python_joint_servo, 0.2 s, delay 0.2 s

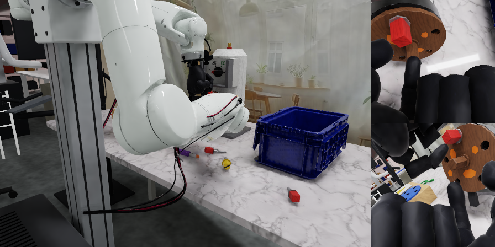R joints -99 -65 79 -97 145 38 -42, 434 -106 148, 97 21 10, 17 -93 32, 31, tips -19 -137 198, -6 -170 192, -30 -138 94, -13 -136 83, 2 -128 80. L joints -7 -85 24 -79 129 -52 43, 483 -37 202, 84 30 -46, -29 -46 -84, 26, tips -33 150 185, -22 173 181, -29 139 86, -18 136 76, 1 130 70. Camera -291 -662 371, 70 65 -29, 68 -73 0
right.servo_j([-1.722, -1.127, 1.383, -1.693, 2.533, 0.668, -0.724])
right.gripper.move(0.031)
right.move_thumb(-0.019, -0.137, 0.198)
right.move_index(-0.006, -0.170, 0.192)
right.move_middle(-0.030, -0.138, 0.094)
right.move_ring(-0.013, -0.136, 0.083)
right.move_little(0.002, -0.128, 0.080)
left.servo_j([-0.114, -1.485, 0.414, -1.385, 2.249, -0.899, 0.758])
left.gripper.move(0.026)
left.move_thumb(-0.033, 0.150, 0.185)
left.move_index(-0.022, 0.173, 0.181)
left.move_middle(-0.029, 0.139, 0.086)
left.move_ring(-0.018, 0.136, 0.076)
left.move_little(0.001, 0.130, 0.070)

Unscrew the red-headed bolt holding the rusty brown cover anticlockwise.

right.gripper.move(0.029)
right.move_thumb(-0.019, -0.136, 0.198)
left.servo_j([-0.115, -1.500, 0.428, -1.354, 2.257, -0.882, 0.774])
left.gripper.move(0.030)
